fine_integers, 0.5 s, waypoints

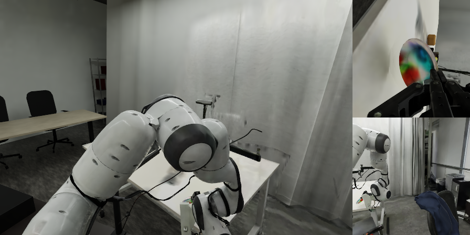R 523 -166 92, 82 51 -26, 21 14 97, 4. Camera -262 -370 722, 91 34 -25, 35 -94 0
52289,-16623,9186,10147,18482,14113,431

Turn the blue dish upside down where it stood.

52320,-16539,7736,10254,18472,14187,0
